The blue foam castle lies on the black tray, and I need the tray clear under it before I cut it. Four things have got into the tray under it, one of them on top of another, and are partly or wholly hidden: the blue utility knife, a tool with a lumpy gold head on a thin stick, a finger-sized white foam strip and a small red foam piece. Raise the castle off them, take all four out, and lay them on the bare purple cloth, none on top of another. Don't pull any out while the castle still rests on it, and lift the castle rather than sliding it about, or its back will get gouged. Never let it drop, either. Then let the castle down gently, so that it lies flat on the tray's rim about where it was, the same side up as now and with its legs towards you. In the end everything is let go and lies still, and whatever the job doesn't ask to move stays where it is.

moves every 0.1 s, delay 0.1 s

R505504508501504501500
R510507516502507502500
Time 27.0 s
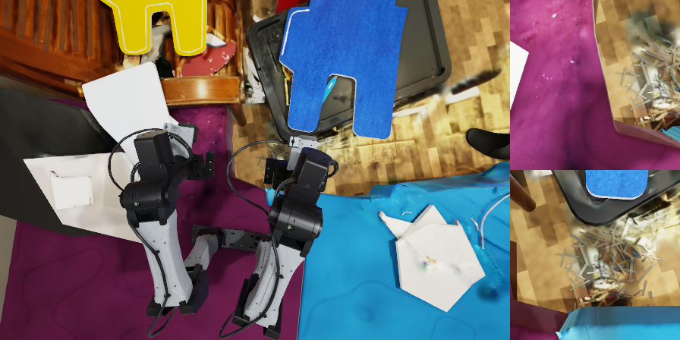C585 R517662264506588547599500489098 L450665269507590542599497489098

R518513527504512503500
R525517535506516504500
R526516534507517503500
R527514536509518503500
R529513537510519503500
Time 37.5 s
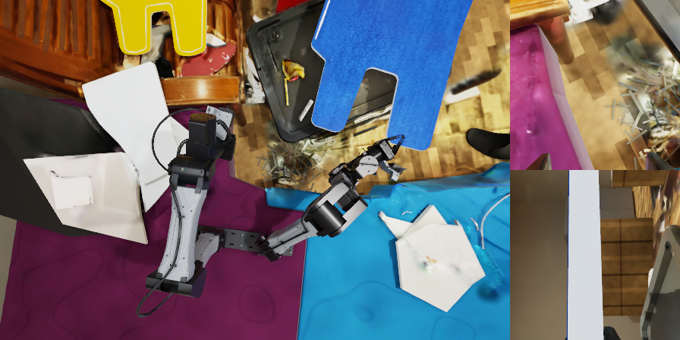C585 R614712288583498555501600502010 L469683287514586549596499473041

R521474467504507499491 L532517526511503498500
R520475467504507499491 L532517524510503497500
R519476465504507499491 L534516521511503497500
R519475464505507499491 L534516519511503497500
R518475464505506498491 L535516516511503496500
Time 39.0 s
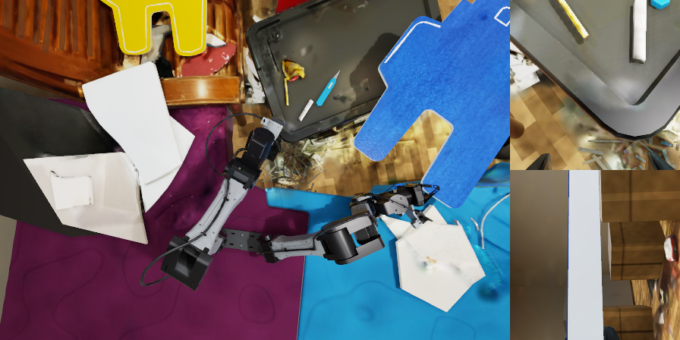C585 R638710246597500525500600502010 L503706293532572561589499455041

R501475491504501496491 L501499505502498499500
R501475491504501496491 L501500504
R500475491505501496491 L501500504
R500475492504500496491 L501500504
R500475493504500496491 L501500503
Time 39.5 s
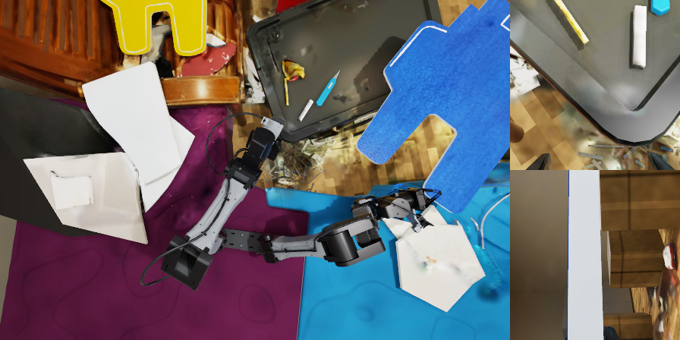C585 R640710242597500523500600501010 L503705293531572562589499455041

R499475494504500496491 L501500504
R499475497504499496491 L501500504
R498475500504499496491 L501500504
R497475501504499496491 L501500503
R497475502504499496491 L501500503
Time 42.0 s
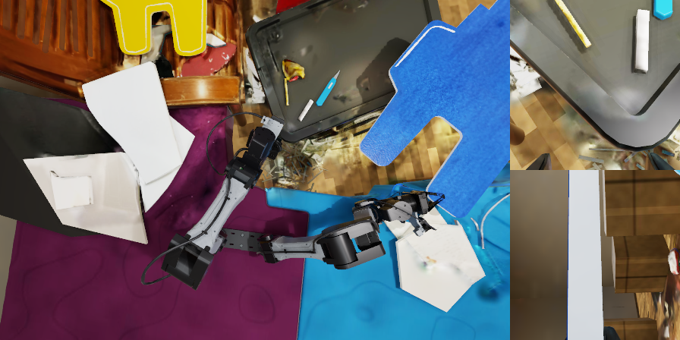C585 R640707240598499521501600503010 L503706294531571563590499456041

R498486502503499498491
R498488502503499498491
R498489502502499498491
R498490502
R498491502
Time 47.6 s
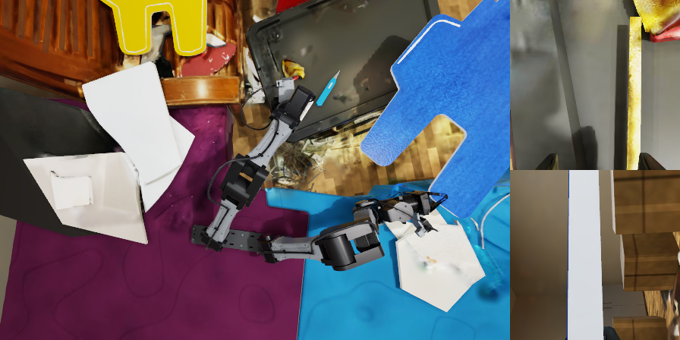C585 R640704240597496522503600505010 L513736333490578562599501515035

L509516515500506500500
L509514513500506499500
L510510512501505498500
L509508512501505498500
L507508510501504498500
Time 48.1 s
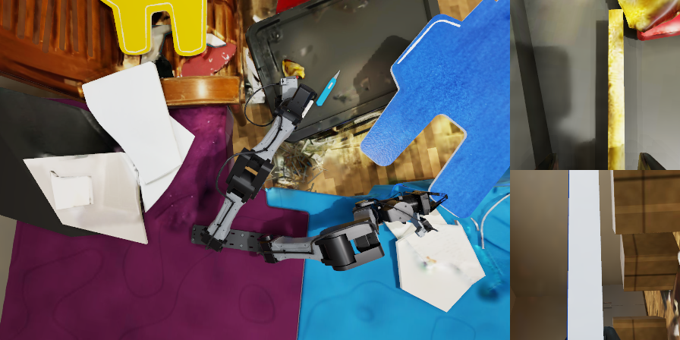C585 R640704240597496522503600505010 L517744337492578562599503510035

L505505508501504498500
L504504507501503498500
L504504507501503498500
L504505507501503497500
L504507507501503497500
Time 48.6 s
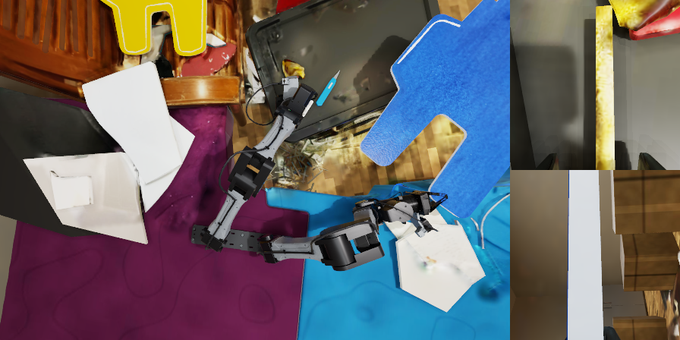C585 R640704240597496522503600505010 L517747338492578562600503509035

L503506506501502498500
L503503506501502498500
L502500505501502498500
L502497505501502498500
L502497505501502498500
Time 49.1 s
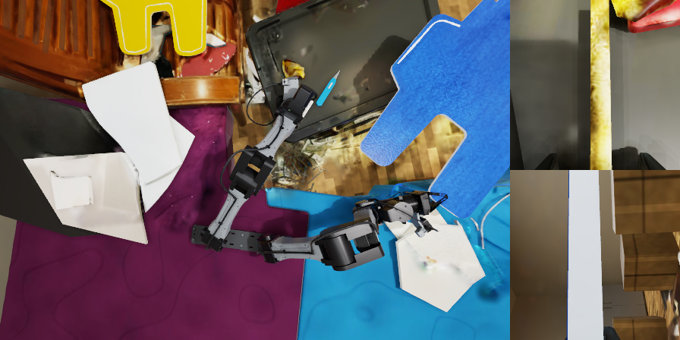C585 R640704240597496522503600505010 L518749339492578562600503509035

L502497505501502498500
L502498505501502498500
L501499504501502498500
L501499504501502498500
L501499504501502498500
L501499504500502498500
L501499503500502498500
L501499503
L500499503
L500499503
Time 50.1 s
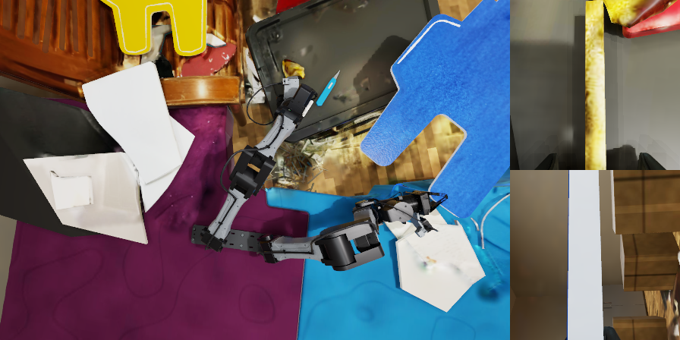C585 R640704240597496522503600505010 L518749339493578562600502508035

L500499503
L500499503
L500499503
L500499503
L500499502
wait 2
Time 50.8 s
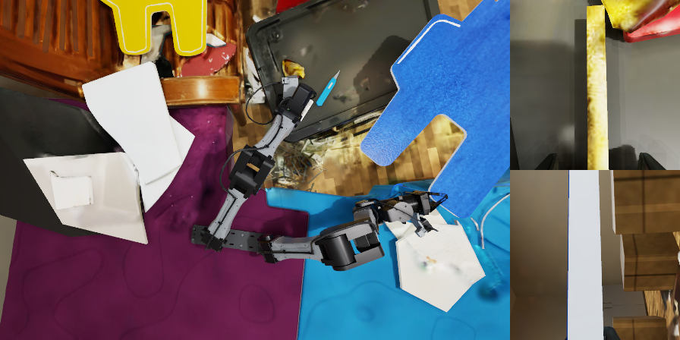C585 R640704240597496522503600505010 L518749340495578562600501508035

hold
L501500500500501500465
L501499500500500500465
L500500500500500500487
L500500500500500500494
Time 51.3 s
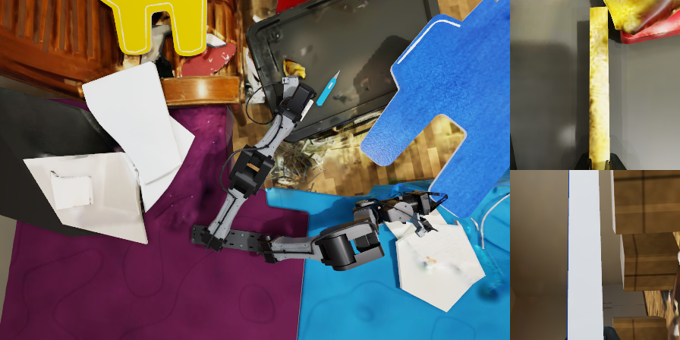C585 R640704240597496522503600505010 L518748340495578562600501507007

L500500500500500500494
L500500500500500500494
L502489502502500499494
L503479504504500498494
L505457508507500496494
L507436511510500494494
L504415511513500492494
L503420510512500493494
L498415507512499493494
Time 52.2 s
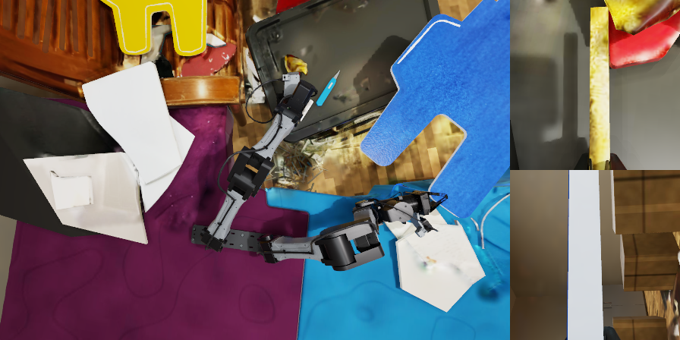C585 R640704240597496522503600505010 L520736342498574568600496507007

L486429499509499495494
L476438492505498497494
L467446486503498499494
L464450484502498499494
L472462484
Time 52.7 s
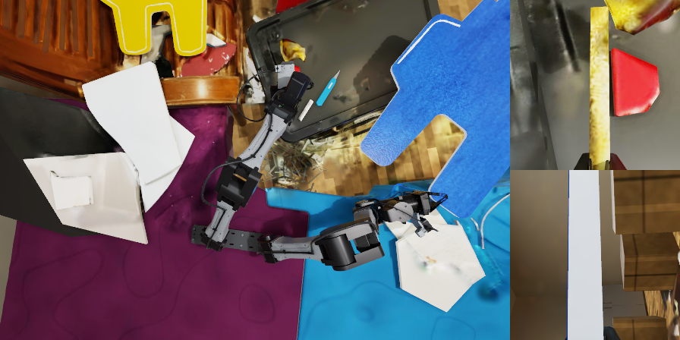C585 R640704240597496522503600505010 L513719341499570572599492509007

L473467482500499500494
L473470478499500501494
L477475479
L473471477499499501494
L470469476
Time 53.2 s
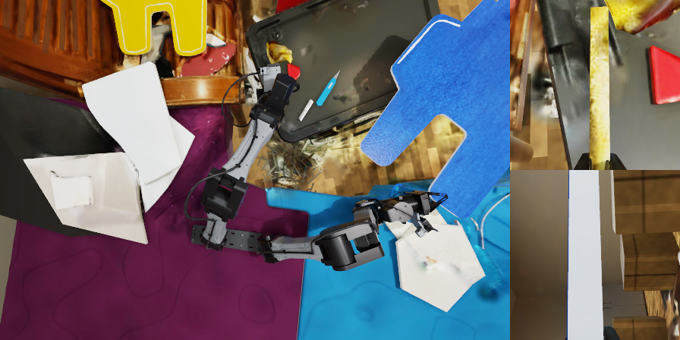C585 R640704240597496522503600505010 L501711335497571570599494511007

L475474476
L472474475500499501494
L472474473500499501494
L477479475
L474479472499499500494
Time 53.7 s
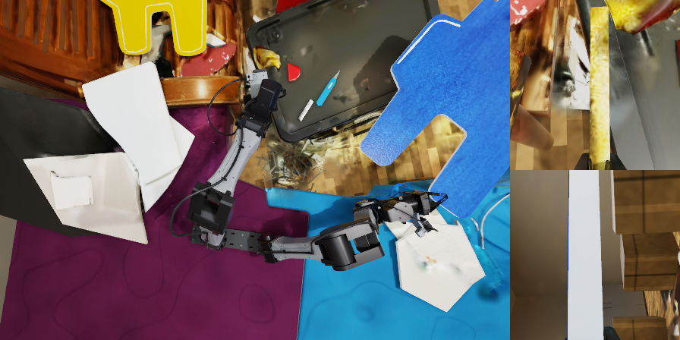C585 R640704240597496522503600505010 L491707328494572569599496513007

L472480470499499500494
L476484471
L475484469499499501494
L475485467
L479488470499500501494
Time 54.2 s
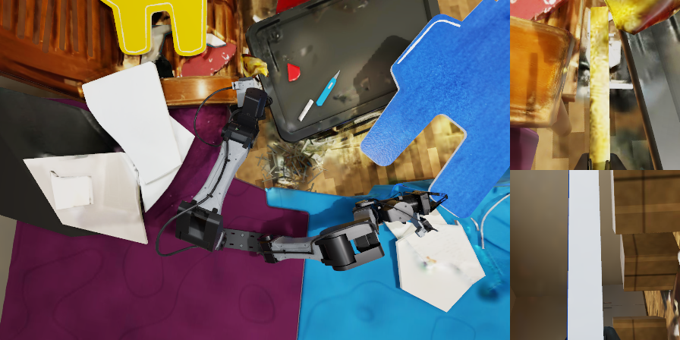C585 R640704240597496522503600505010 L481703319492574567599497515007

L476488469499499500494
L476488467499499500494
L480493469
L478493467498499501494
L477495466
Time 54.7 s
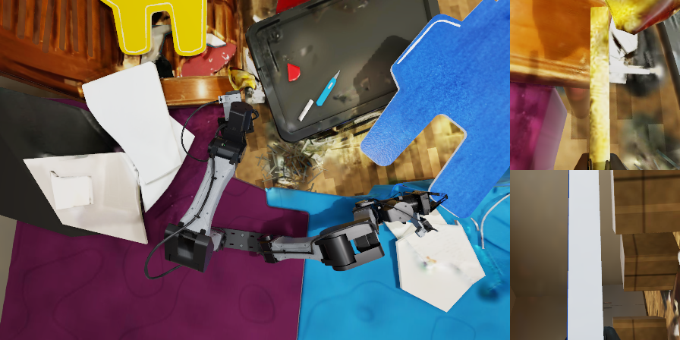C585 R640704240597496522503600505010 L472701308490575565598498517007

L480498468
L478500467499498500494
L478502468499498500494
L482502473
L479504474500497500494
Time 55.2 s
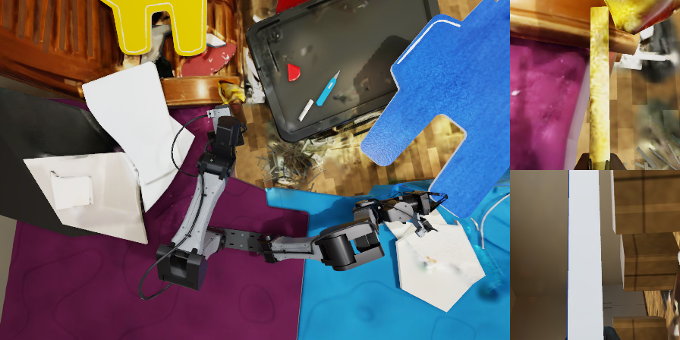C585 R640704240597496522503600505010 L462704296487577562598500521007

L477506474501496500494
L471513471502494501494
L468513473504492501494
L468513480506491501494
L467514484507490501494
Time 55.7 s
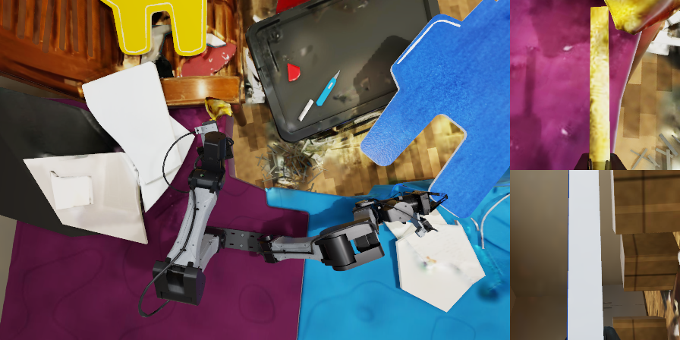C585 R640704240597496522503600505010 L451711285481579559596501529007

L477506492507493501494
L479510495507493501494
L479514496507492501494
L480514495506493501494
L484521498504494501494
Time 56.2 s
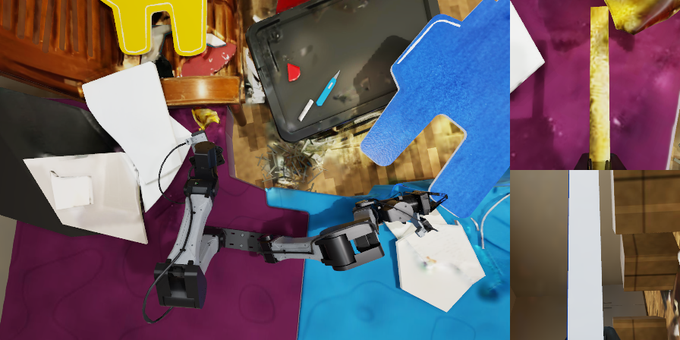C585 R640704240597496522503600505010 L442720281475578558592501539007

L490523504504496501494
L492524504503497501494
L495521504502497500494
L497514506504498500494
L498513506504498500494
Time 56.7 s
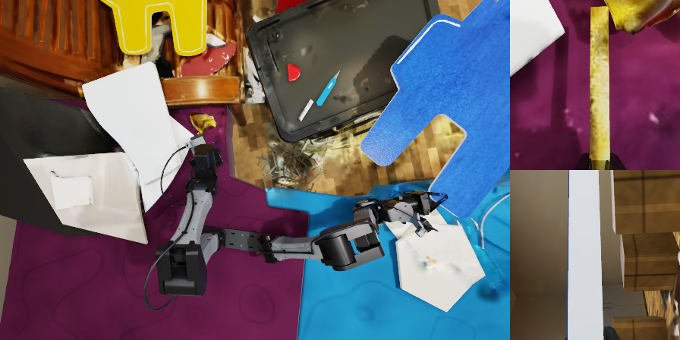C585 R640704240597496522503600505010 L440730282473578557591501541007

L498513503502499500494
L498507501
L499505501
L500505500
L500509498
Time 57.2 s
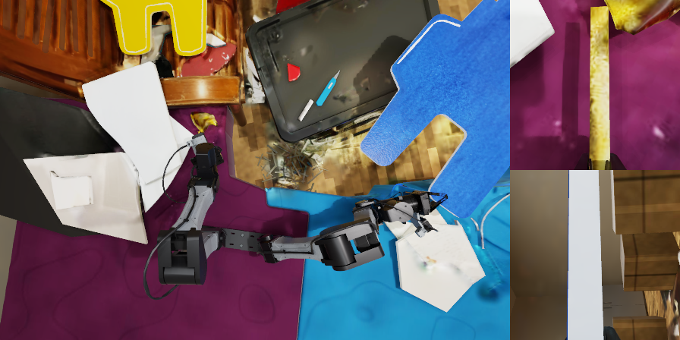C585 R640704240597496522503600505010 L439733283473577557591501542007

L500511496500499499494
L500510497
L500507498
L500505497
L500502497
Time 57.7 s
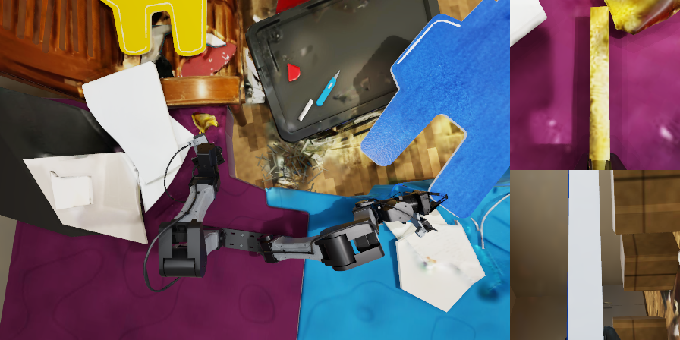C585 R640704240597496522503600505010 L439737284473578557591501542007

L500501497
L500501496
L500502496
L500502496
L500502496
L500502495
L500502495
L500501496
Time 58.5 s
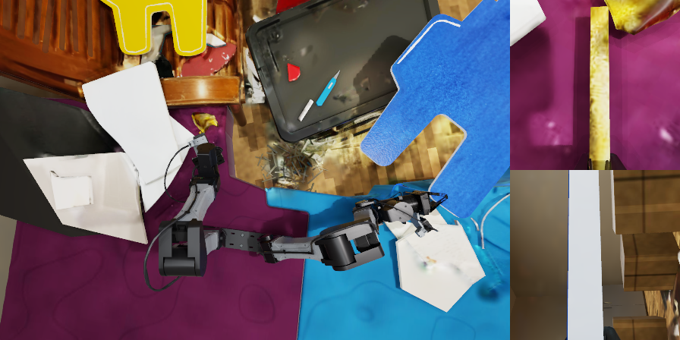C585 R640704240597496522503600505010 L439737284473578557591501542007

L500500497
L500500498
L500500498
L500500498
L500500498
L500500498
L500500498
L500500498
hold
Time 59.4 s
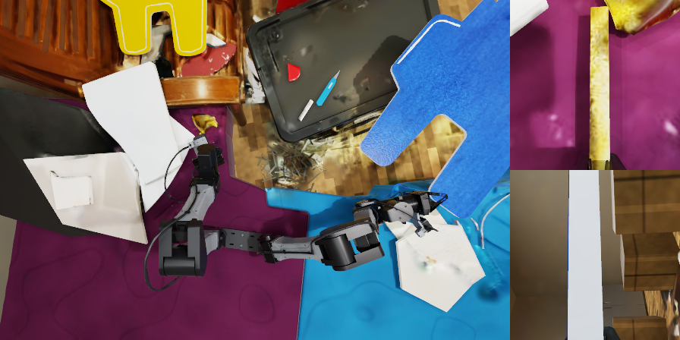C585 R640704240597496522503600505010 L439738283473578557591501542007

hold
hold
hold
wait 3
L500498500500500500531
L500499500500500500531
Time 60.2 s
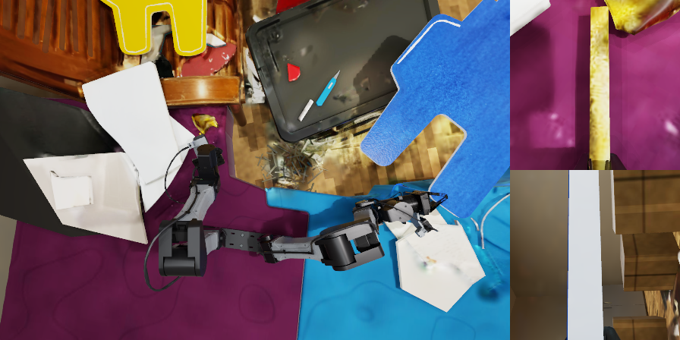C585 R640704240597496522503600505010 L439738283473578557591500542011

L500499500500500500522
hold
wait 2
L500492501
L500485502
L501469504
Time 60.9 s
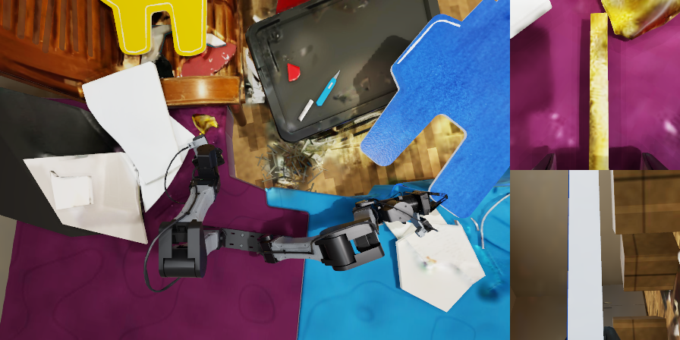C585 R640704240597496522503600505010 L439736282473578557591500542037

L502457507
L512454514499505500500
L521461517497509500500
L531479518494513501500
L536490519493515501500
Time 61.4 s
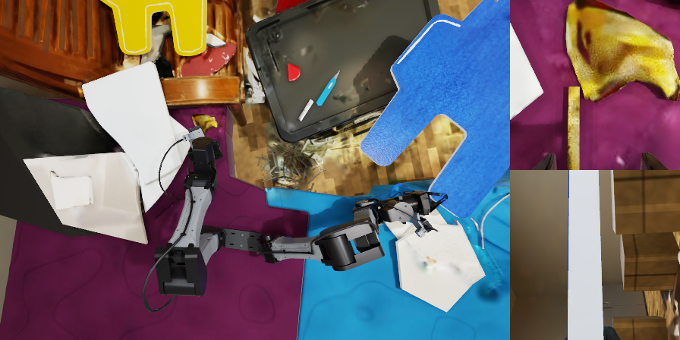C585 R640704240597496522503600505010 L443719290477575562592497538037

L534497519493515501500
L535502520494515501500
L537502522496515502500
L541502525497516502500
L530501519498512502500
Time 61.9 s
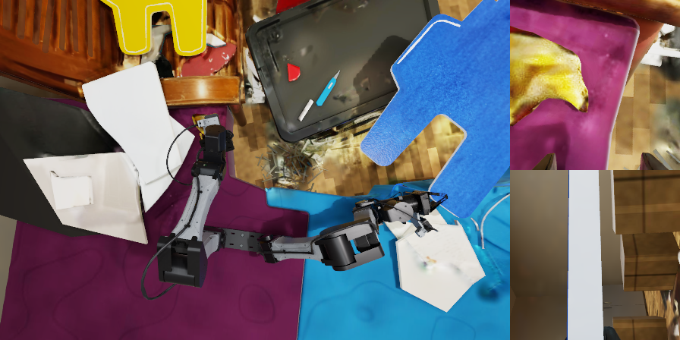C585 R640704240597496522503600505010 L457717298488577562598498521037

L530501519498512502500
L534501519498513502500
L543502523498515501500
L533502517498512501500
L533504515498512501500
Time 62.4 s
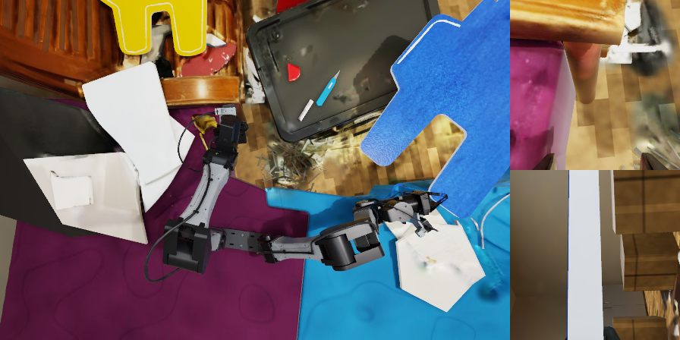C585 R640704240597496522503600505010 L470717305497577563600498506037

L536505515498513502500
L544506518499515502500
L536505513499513502500
L535505512499512502500
L537505513499512502500
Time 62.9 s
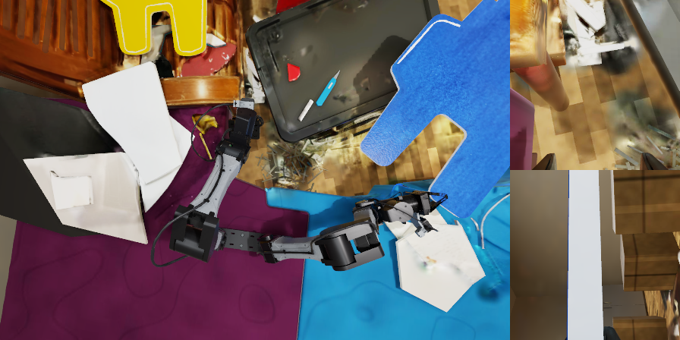C585 R640704240597496522503600505010 L482718309505578562600498494037

L545506515500514502500
L537508510499512502500
L537509507499512502500
L539509508499512501500
L546509510500514501500
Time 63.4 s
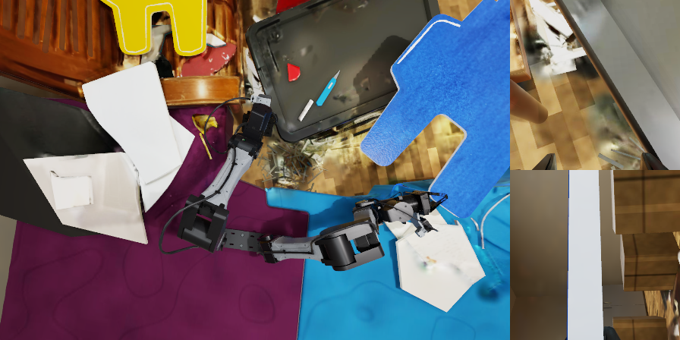C585 R640704240597496522503600505010 L495718313513578562598499481037

L537509507499512502500
L538510505499512502500
L539511505500512502500
L546513506500513501500
L538513503499511501500
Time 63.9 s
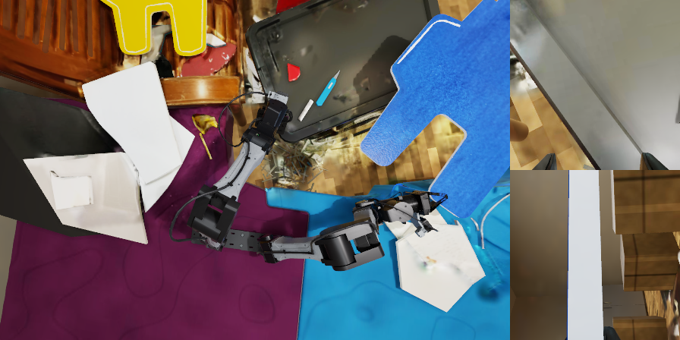C585 R640704240597496522503600505010 L508720315520577560595499469037

L538515503499511501500
L540515504500512501500
L545518504500513501500
L537516501500511502500
L531519503500509501500
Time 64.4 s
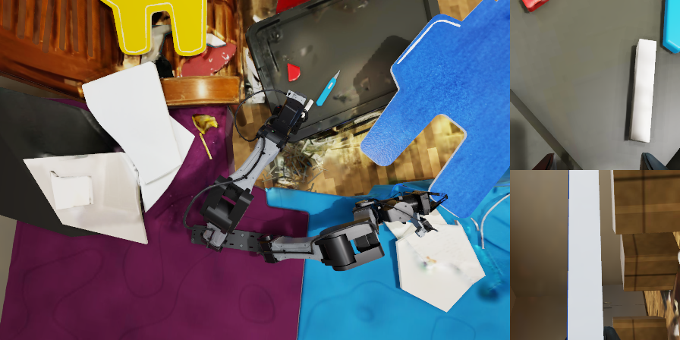C585 R640704240597496522503600505010 L524725315528578556590499456037

L525519507501507501500
L525521510501506501500
L523521509501506501500
L520515506501505500500
L517512506502504500500
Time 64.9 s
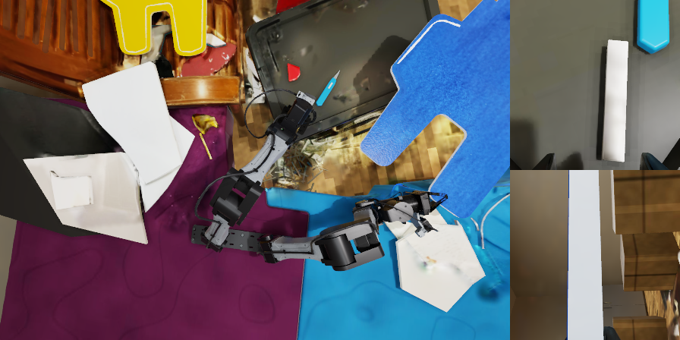C585 R640704240597496522503600505010 L529731317530579554588500452037

L514511508502503500500
L514512509502503500500
L513515508501503500500
L512515507501503500500
L512515507501503500500
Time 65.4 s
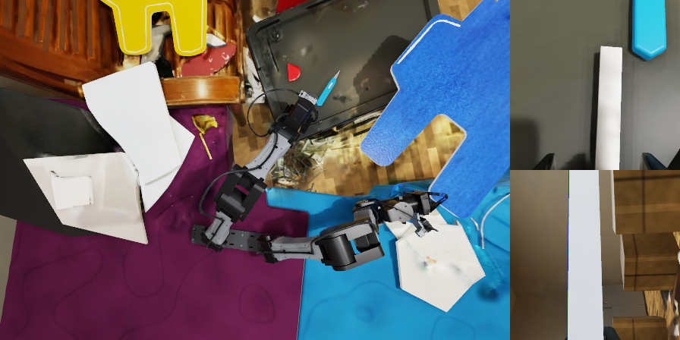C585 R640704240597496522503600505010 L531734318530579554588499452037

L512513506501503500500
L511510505502503500500
L510508504502503500500
L510507504502503500500
L509508503501503501500
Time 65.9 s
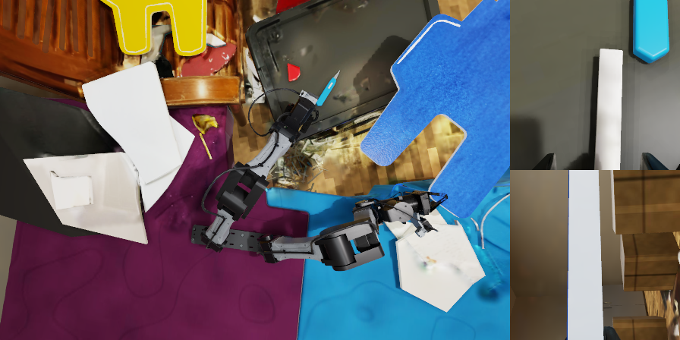C585 R640704240597496522503600505010 L532735319531578554588499452037

L509508502501503501500
L509508502501503501500
L509509502501503501500
L509508502501503501500
L509509502
L508509502
L509508502
L509509502
L509508502
L509508502
L509508502
L509508502
L509509502
L507508501
L504505501
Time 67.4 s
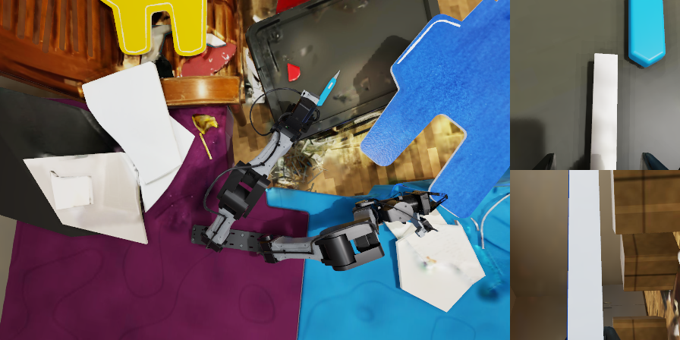C585 R640704240597496522503600505010 L533736320531578554587500450037

L502501502
L502501502
L502501502
L502501502
L502501502
L502501502
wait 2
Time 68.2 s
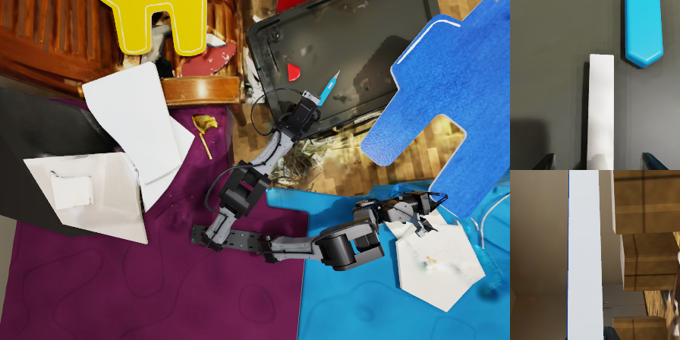C585 R640704240597496522503600505010 L534737320531578554586500450037

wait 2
L502504502
L504507504
L509514509
L512519512499501500500
L509515509
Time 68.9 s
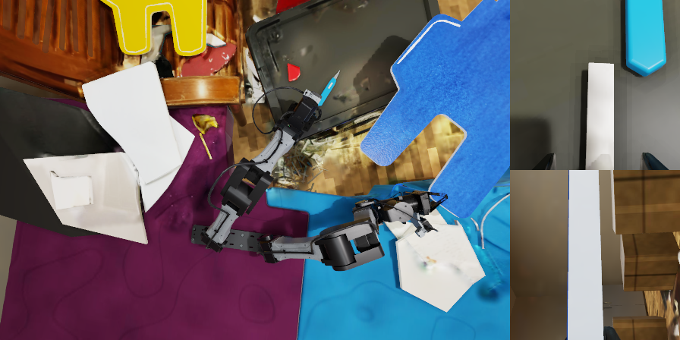C585 R640704240597496522503600505010 L536739323532578555586500449037

L506516505
L504515503
L505513504
L504514502
L502512500
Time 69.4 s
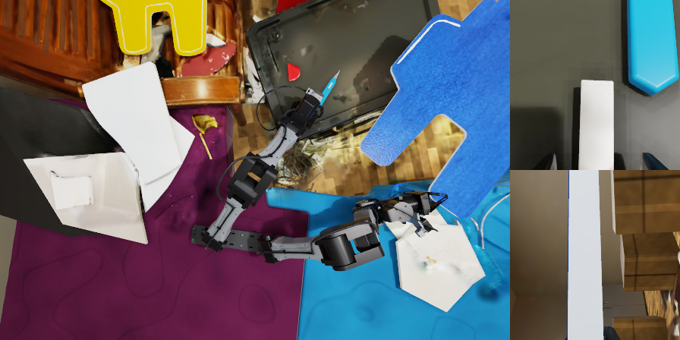C585 R640704240597496522503600505010 L538747326532578554586500449037

L502510500
L502506501
L502506501
L502507501
L502508500
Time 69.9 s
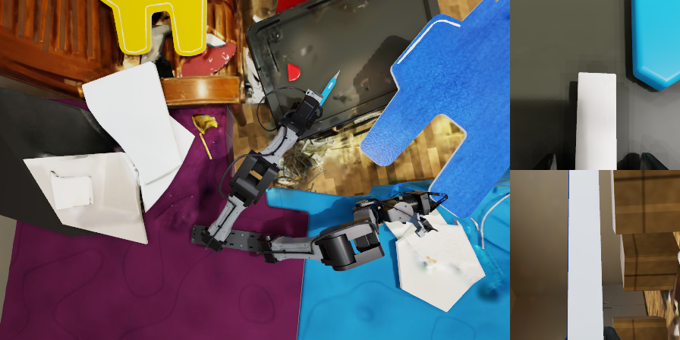C585 R640704240597496522503600505010 L539750326532578554586500449037

L501509500
L501507499
L500506498
L499506497
L499506497
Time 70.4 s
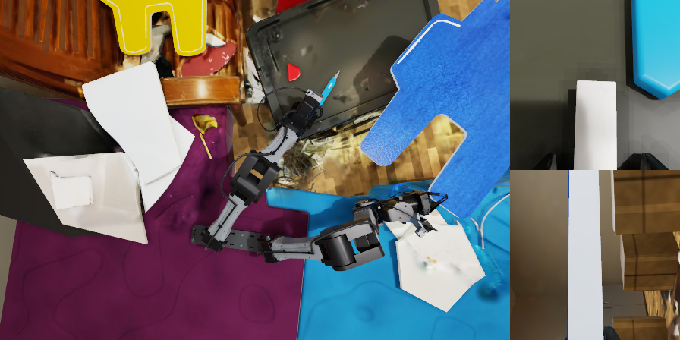C585 R640704240597496522503600505010 L539750327533577555586500449037

L499506497
L499506497
L499506496
L499506496
L499506496
L499506497
L499506496
L499506497
L499506496
L499506497
L499506497
L499506496
L499506496
L499506496
L499506496
L499506496
L499506496
L499506497
L498506497
L498506497
L499506496
L498506496498501501495
L498506497498501501495
L498506496498500501490
L498506496498500501490
L498506496498500501490
L498506496498500501490
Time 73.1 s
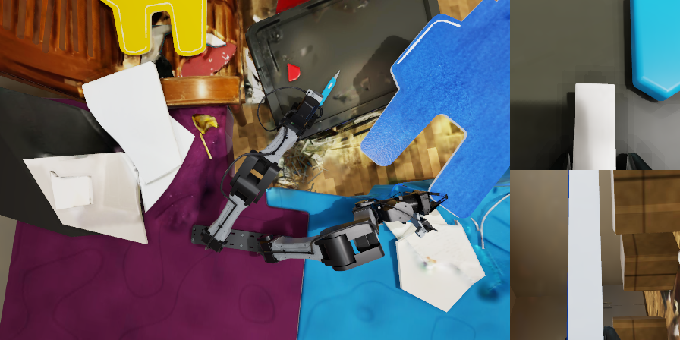C585 R640704240597496522503600505010 L539750327533577555586500449022

L498506496498500501490
L498506496498500501491
L498506496498500501493
L498506496498500501495
L498506496498500501495
